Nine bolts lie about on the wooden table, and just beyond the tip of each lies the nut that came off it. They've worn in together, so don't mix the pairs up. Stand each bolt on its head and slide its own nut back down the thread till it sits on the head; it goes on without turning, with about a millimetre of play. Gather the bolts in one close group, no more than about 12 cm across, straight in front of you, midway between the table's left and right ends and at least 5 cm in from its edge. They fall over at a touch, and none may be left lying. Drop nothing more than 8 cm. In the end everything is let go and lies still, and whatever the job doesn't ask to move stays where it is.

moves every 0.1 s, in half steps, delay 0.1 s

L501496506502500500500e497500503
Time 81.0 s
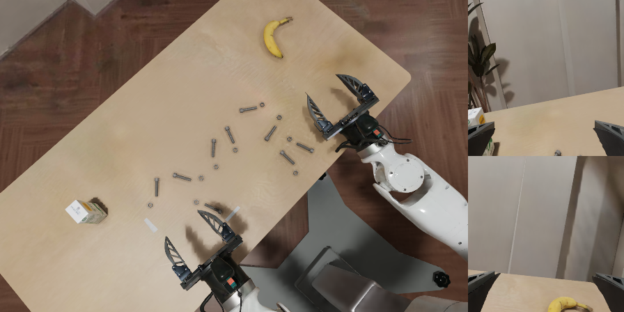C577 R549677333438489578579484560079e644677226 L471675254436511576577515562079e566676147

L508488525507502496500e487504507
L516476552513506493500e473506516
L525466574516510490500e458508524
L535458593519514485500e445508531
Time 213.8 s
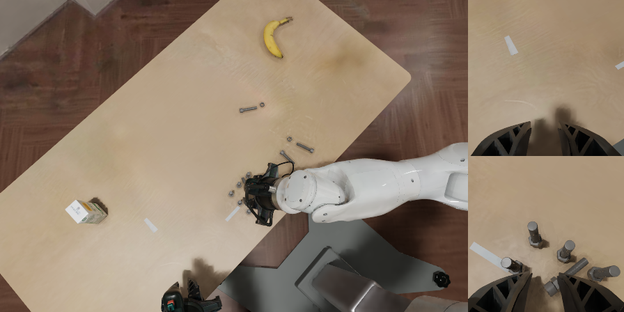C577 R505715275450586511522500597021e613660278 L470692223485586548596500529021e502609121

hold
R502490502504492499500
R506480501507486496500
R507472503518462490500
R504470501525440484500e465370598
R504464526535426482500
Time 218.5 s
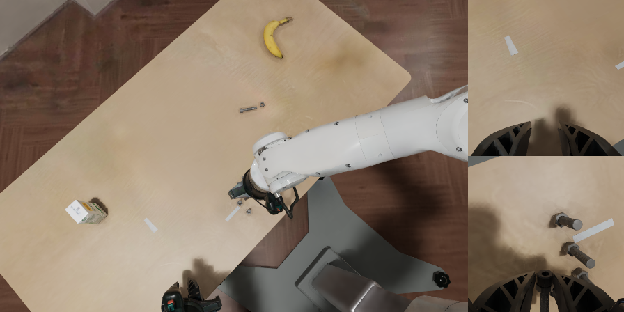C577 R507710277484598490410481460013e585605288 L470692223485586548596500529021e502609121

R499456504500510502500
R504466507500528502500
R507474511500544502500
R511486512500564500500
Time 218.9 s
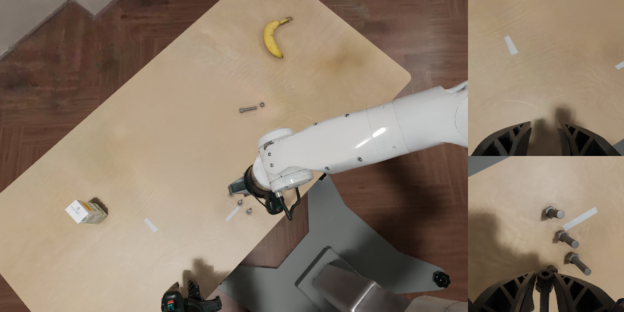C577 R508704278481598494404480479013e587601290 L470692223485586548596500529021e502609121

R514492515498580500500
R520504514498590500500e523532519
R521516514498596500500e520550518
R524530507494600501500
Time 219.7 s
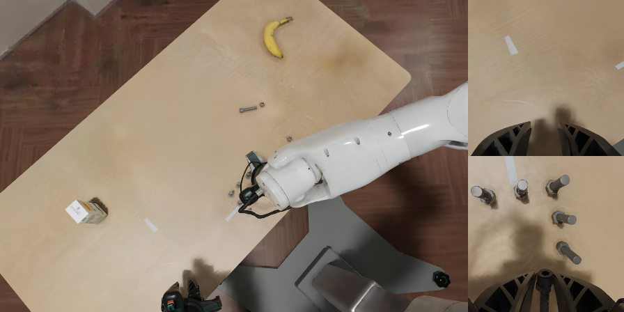C577 R514710283486598513449482584013e591614292 L470692223485586548596500529021e502609121

R527550537505612497500e463514471
R530554534505600495500e465520471
R535556527505584493500e467520471
R529546518504554491500e472510476
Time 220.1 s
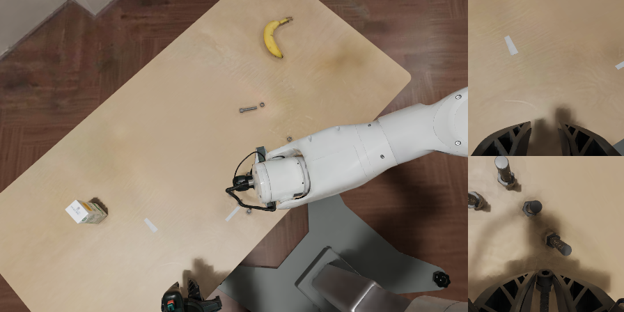C577 R516717287493598518496482598013e586615289 L470692223485586548596500529021e502609121

R514530509503524495500
R499510504502504500514
R500504500500500500508
Re488482492
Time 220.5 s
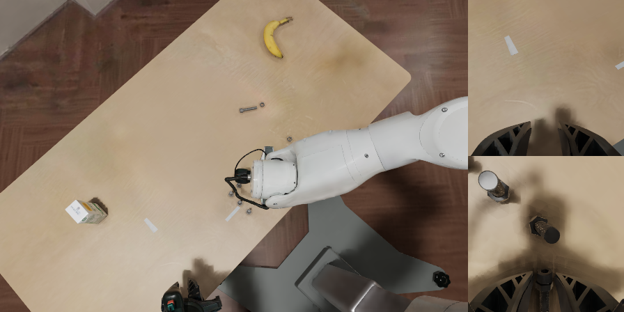C577 R518721288497598520505481598023e583615286 L470692223485586548596500529021e502609121

Re488482492
R495494505
R496496501
R498500500
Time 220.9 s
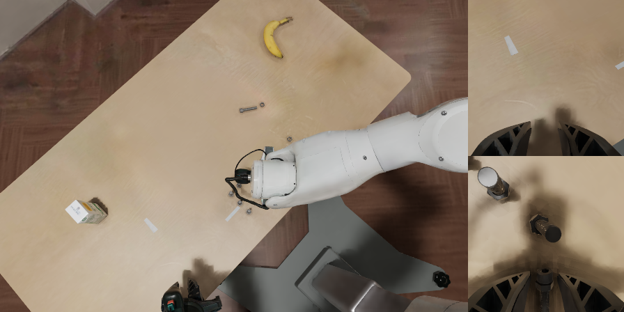C577 R518721288497598520505481598021e582614285 L470692223485586548596500529021e502609121

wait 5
R500482502
R504468501
R515460503498498519500
R525462501494496538500e582442564
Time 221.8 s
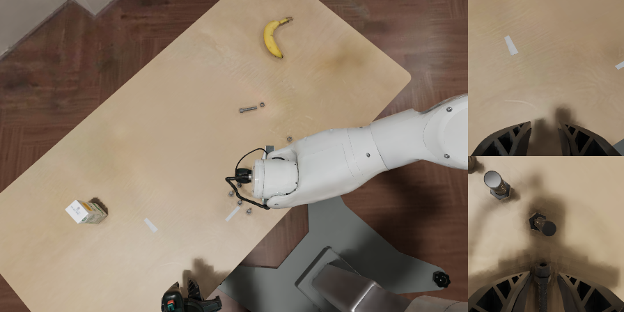C577 R518717287492598519505481598021e588610289 L470692223485586548596500529021e502609121

R538470504492496547500e610454570
R538476506493496551500
R539488501489496552500
R539494500489496552500
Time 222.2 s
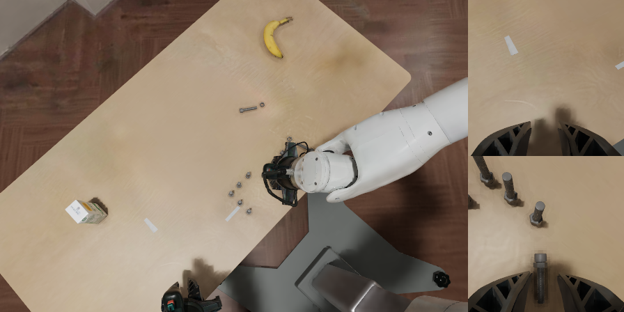C577 R523711288455588513506489599021e607606300 L470692223485586548596500529021e502609121

R537504500489496550500
R536512498488496548500
R531518499490498539500
R524526499493500532500
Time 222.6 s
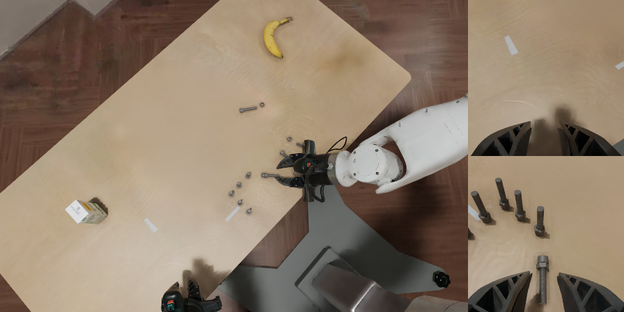C577 R527711288426567506505497600021e624611304 L470692223485586548596500529021e502609121

R508528500496500517500
R502534502497500505500
R494514499e500520498
R499506496
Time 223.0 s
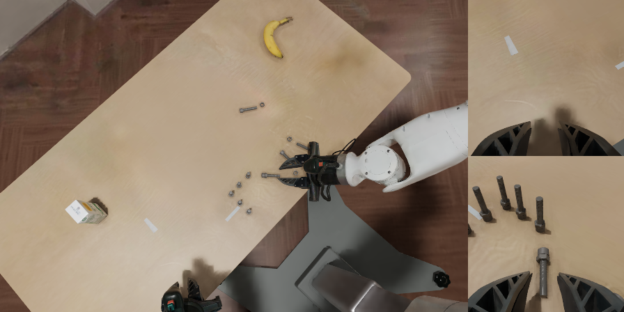C577 R527716288421561504504499600021e627616304 L470692223485586548596500529021e502609121

hold
hold
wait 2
R494510501
R486518501
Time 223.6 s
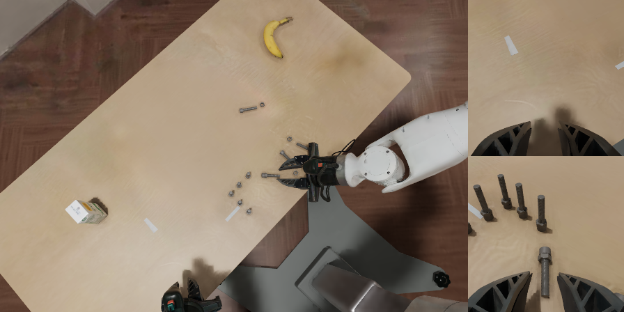C577 R527716288421561504505499600021e626618304 L470692223485586548596500529021e502609121

R482524500
R482524500500498500500
R487518499
R490512500
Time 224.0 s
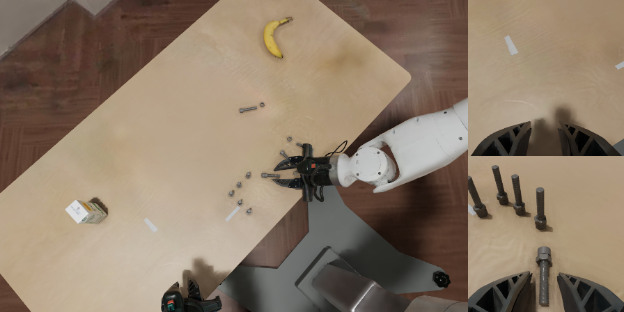C577 R524720288421561504504499600021e623620303 L470692223485586548596500529021e502609121

R494506499500498500494
R496502501500498500494
R498500500500500500489
R498500500500500500491
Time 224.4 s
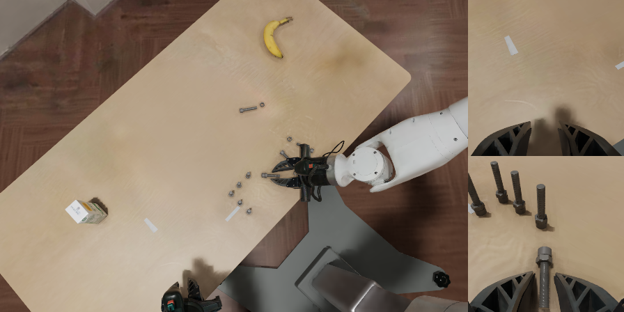C577 R524721288421561503503499600012e622621303 L470692223485586548596500529021e502609121

R498500500500500500493
R498500500500500500495
R498500500500500500495
R498490498508494498495
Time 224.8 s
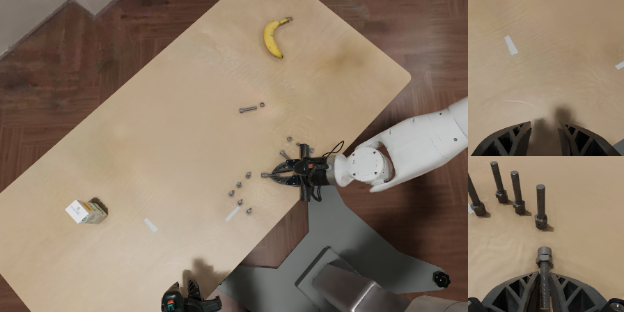C577 R523721288421561503503499600006e622620303 L470692223485586548596500529021e502609121

R498480498516490498504
R490468494540470495500
R485466489559454491500
R474464485574442490500
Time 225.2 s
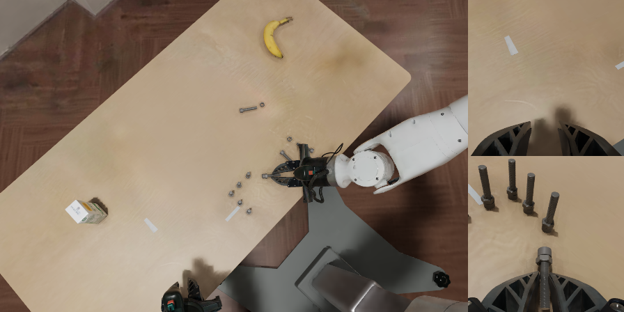C577 R523717287423564505483473595006e617615303 L470692223485586548596500529021e502609121

R474466483579436488500
R471470482579434488500e434446482
R471472480579434486500e431446474
R473476479577432485500
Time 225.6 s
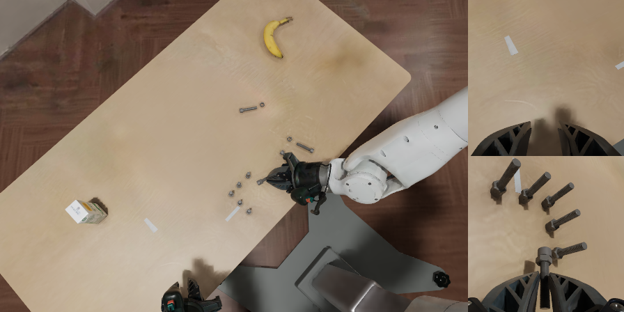C577 R518713284427568508444434549006e604604299 L470692223485586548596500529021e502609121

R472476477577430485500
R472480484579430485500
R473484479576428483500
R473486481576426481500
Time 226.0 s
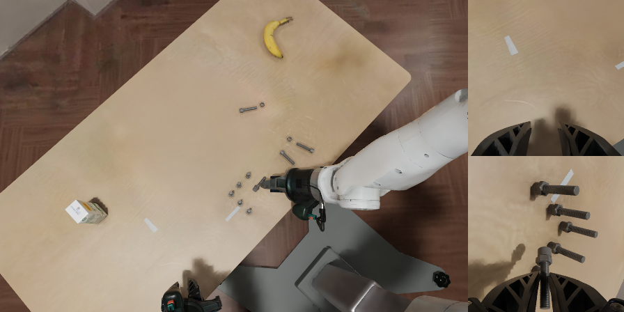C577 R514710281430571509428431487006e589594289 L470692223485586548596500529021e502609121

R472486486576426481500
R472492486574426481500e434468404
R475498487571428480500e445482410
R480506492558440483500
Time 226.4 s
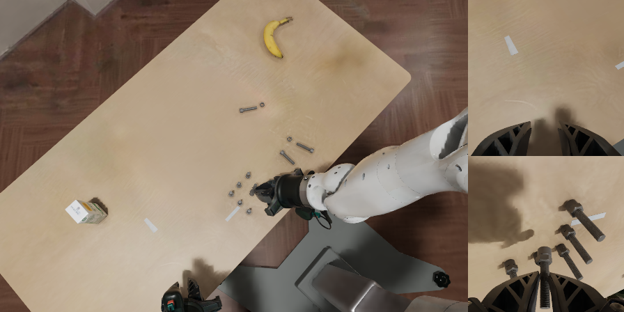C577 R509709277436576513450471418006e573586270 L470692223485586548596500529021e502609121

R484510493546450486500
R491516498531468491500e485512479
R496518499517482494500e498518511
R498512500504496499500
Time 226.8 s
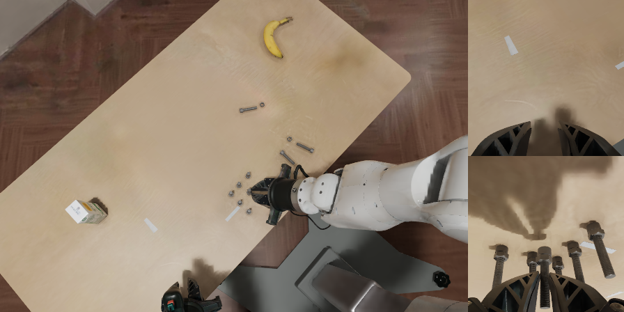C577 R507712276438577515472496404006e568587261 L470692223485586548596500529021e502609121

R500506500
hold
hold
hold
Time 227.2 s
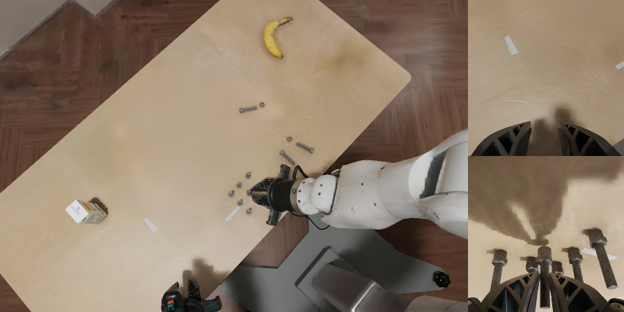C577 R507712276438577515472496404006e569588262 L470692223485586548596500529021e502609121

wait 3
R500504500502498500500
R500508500
R500510498502496498500e510510525
R500510498e513510532
R500506500498502498515
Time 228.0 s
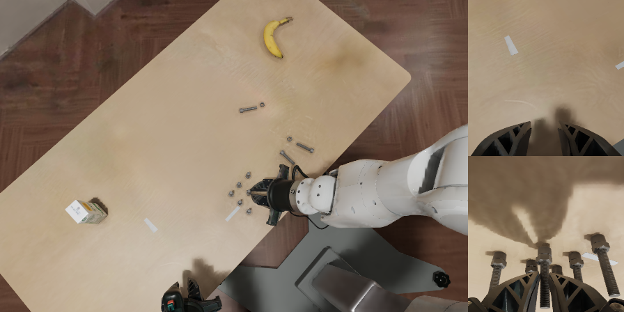C577 R507714276438577515474498403006e569589264 L470692223485586548596500529021e502609121

R502504498500500498515
R502502498500500500510
Re507504515
Re507502515
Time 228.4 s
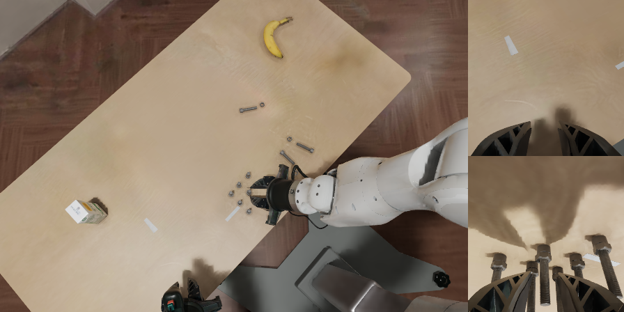C577 R506714276438577515474498403020e570590266 L470692223485586548596500529021e502609121

hold
hold
hold
hold
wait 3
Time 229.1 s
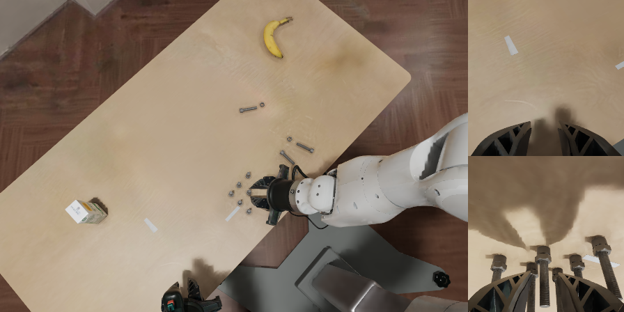C577 R507714276438577514474497403020e571589268 L470692223485586548596500529021e502609121

R500484502500500500506
R501466504500500500506
R500438535493510504500
R502422563483520508500e562446558
R503436587462548515500e587476597
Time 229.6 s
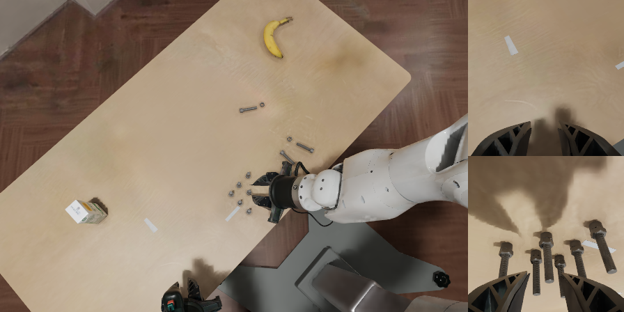C577 R508706281439578513468491405025e578585274 L470692223485586548596500529021e502609121

R504458591441570521500
R507480587431576524500
R509490584431576524500
R508498582429578522500
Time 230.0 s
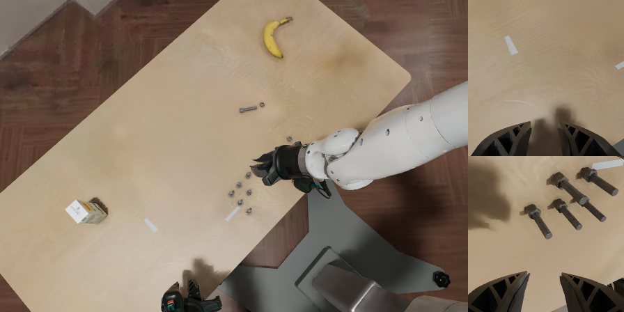C577 R509700297434574511433449446025e595587291 L470692223485586548596500529021e502609121

R508502580427576522500
R509506578427574520500
R511510577425574521500
R511514575422574519500e572576527
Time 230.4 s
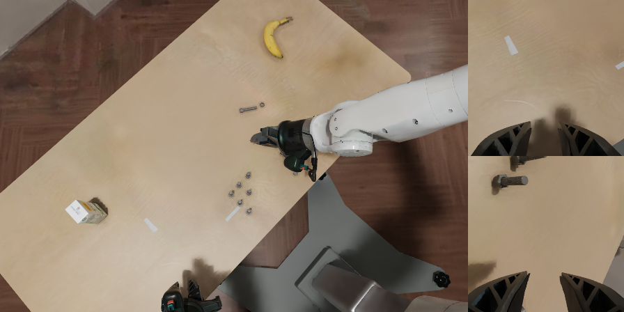C577 R510700311428569509433428519025e611599301 L470692223485586548596500529021e502609121

R513518575422572517500e561576517
R511522575422572517500
R510526572422570517500
R509530566422566517500
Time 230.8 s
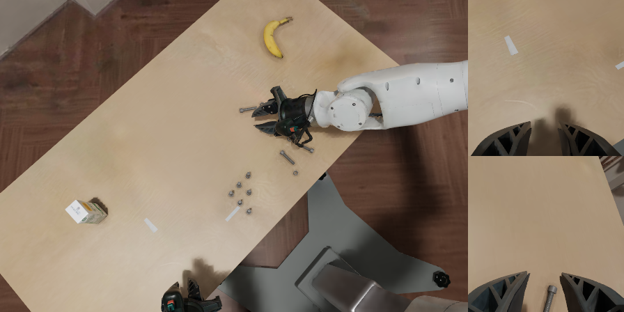C577 R511703325424564508468453582025e619613303 L470692223485586548596500529021e502609121

R508536564423562515500
R504544554437550512500
R502548545450540507500
R497546521474520502500
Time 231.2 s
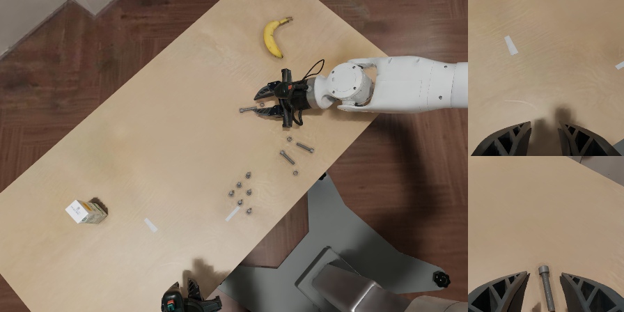C577 R511710336421561507506496600025e620623302 L470692223485586548596500529021e502609121

R494538510492506502500
R494520499
R498508500
hold
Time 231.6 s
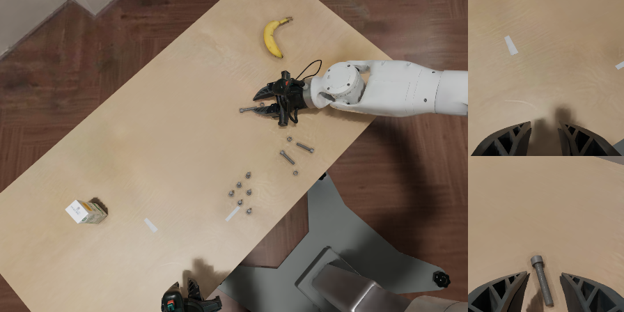C577 R511714337420560507508500600025e616628300 L470692223485586548596500529021e502609121

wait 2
R496512501
R492522500
R491530498
R491530498
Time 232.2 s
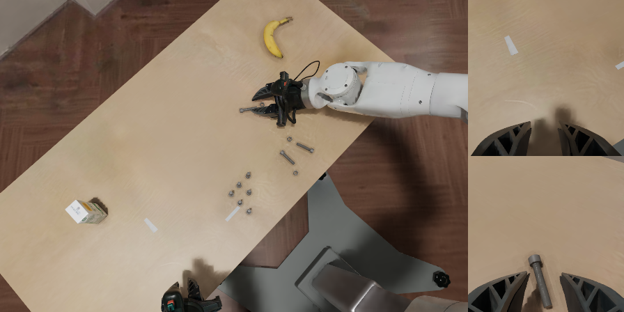C577 R510717337420560507508500600025e614630299 L470692223485586548596500529021e502609121

R494524499
R496516499
R496508499500500498494
R498504500500500498494
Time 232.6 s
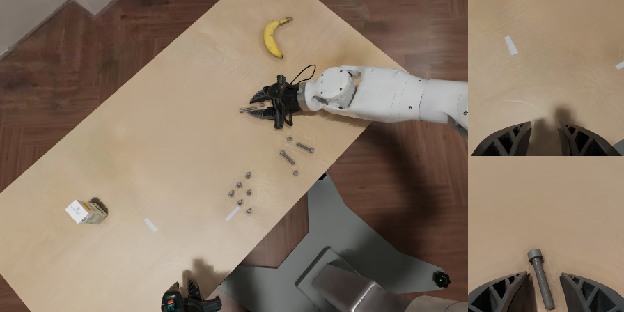C577 R509721337421561507508500600024e611633297 L470692223485586548596500529021e502609121

R500500500500500500488
R500500502500500500489
R500500500500500500490
R500500500500500500493
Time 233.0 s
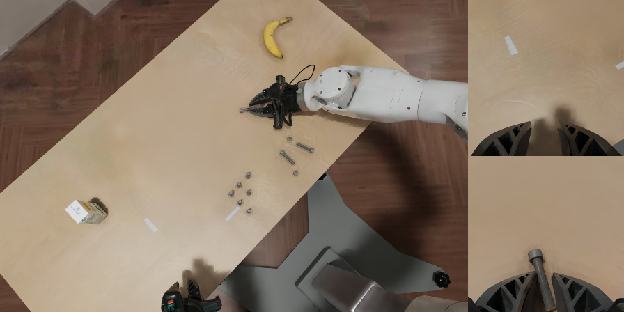C577 R509721337421561507508500600008e611633297 L470692223485586548596500529021e502609121

R500500500500500500495
R500500500500500500495
R500500500500500500495
R501490496508496498495
R502478491516492497504
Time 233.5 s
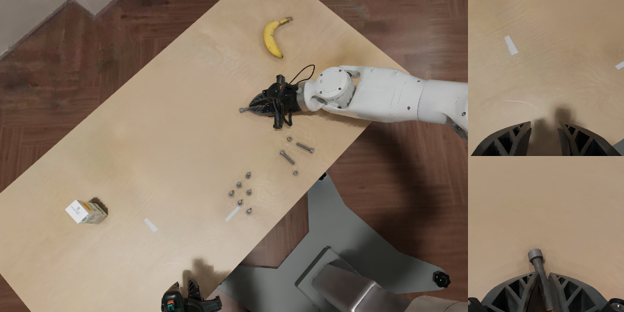C577 R509721337421561507508499600007e611632297 L470692223485586548596500529021e502609121

R502460471538476494500
R503448456557462489500
R502438434566454485500
R503436430570452482500
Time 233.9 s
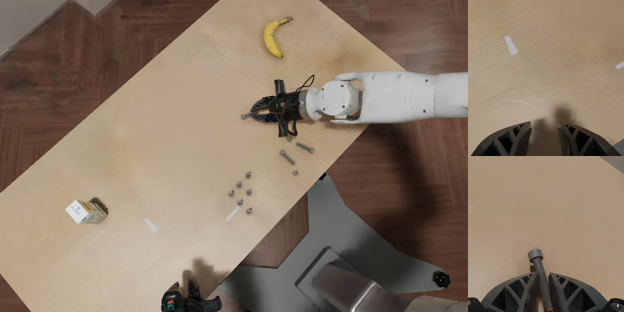C577 R510713328424564512483463591007e615621301 L470692223485586548596500529021e502609121

R501436420570448482500
R501438420569448480500
R500444416569446478500e483432498
R499446414569444478500e471434490
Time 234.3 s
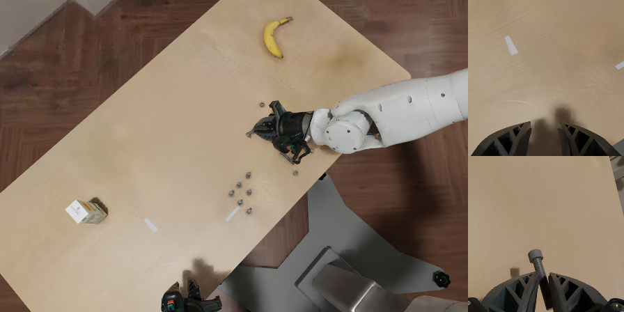C577 R511703313429568519447431550007e613606302 L470692223485586548596500529021e502609121

R501458414569444476500
R501464412570442472500
R501476412569440470500
R499486414569440470500
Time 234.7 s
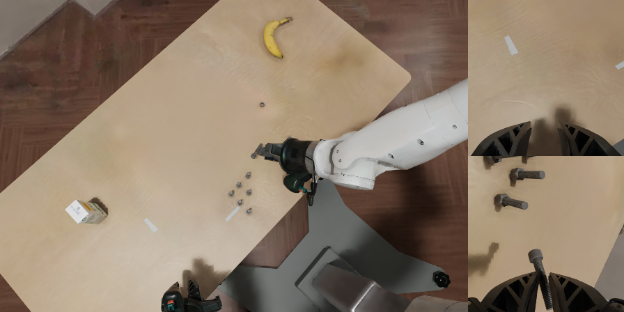C577 R512698298433570525427432497007e604594297 L470692223485586548596500529021e502609121

R501520424567442469500
R500544428562442468500
R502566452544460476500e415524433
R498570472526476486500e444548459
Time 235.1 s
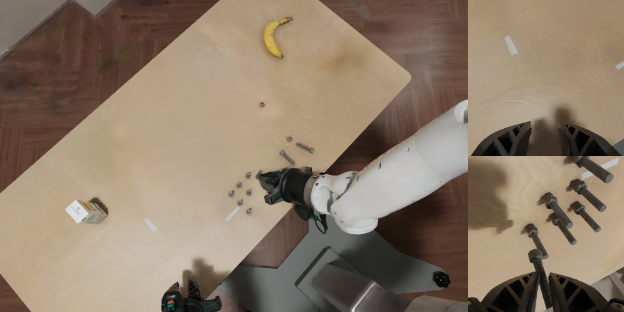C577 R513703284438572531427461444007e584587283 L470692223485586548596500529021e502609121

R504560489510490492500
R503542493503494497500
R500518500
R500508500
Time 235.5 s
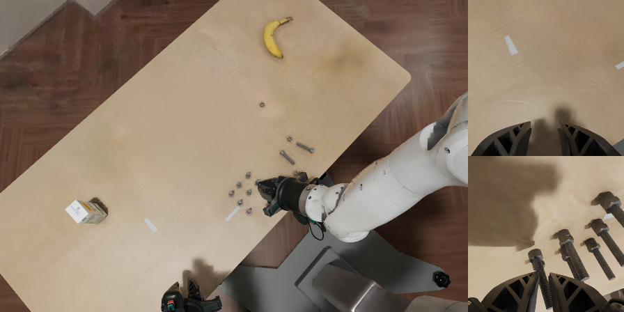C577 R513713282439572532430469435007e577594278 L470692223485586548596500529021e502609121

hold
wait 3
R500502500500500498500
R500508502
R500510502499500496500
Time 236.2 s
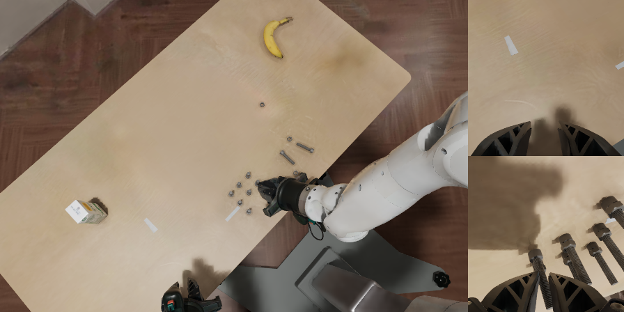C577 R513713282439572532430470435007e577595278 L470692223485586548596500529021e502609121

R502510500497500497500
R500504500498502498515
R500502502500502498515
R500502500500500498510
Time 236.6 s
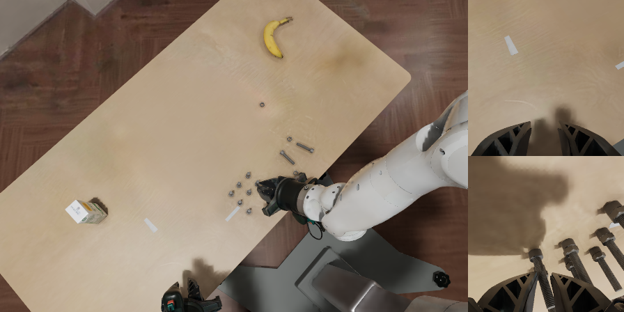C577 R513715282440574531430470436015e577596278 L470692223485586548596500529021e502609121

hold
hold
hold
R500482502498502500500
R501468504
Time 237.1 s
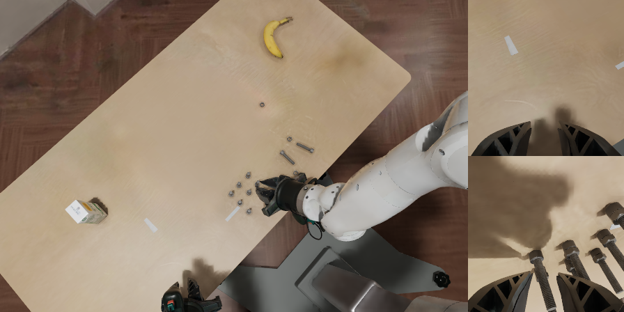C577 R513714282441574531429470436020e578594280 L470692223485586548596500529021e502609121

R502438518483520508500
R503418532468538513500
R503426559451558521500
R504448575442570523500
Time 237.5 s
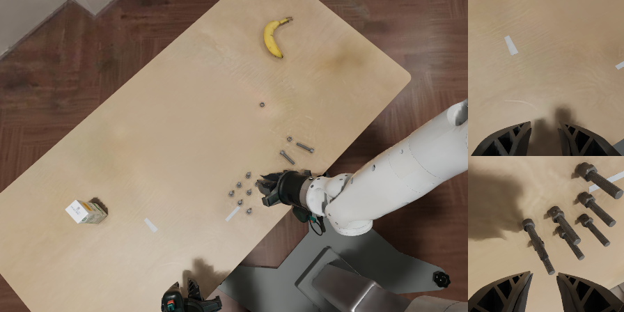C577 R513703285442576530421457456020e586589285 L470692223485586548596500529021e502609121

R511478586439576522500
R511494588440578524500
R514510589441578521500e591574551
R514518591441576519500e580578537
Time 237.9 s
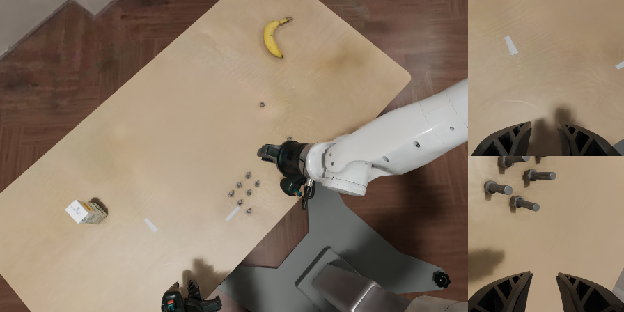C577 R515699303445579526426439529020e607597299 L470692223485586548596500529021e502609121

R516528591441578519500
R516532591442578517500
R515536587444578517500
R515538587446578514500
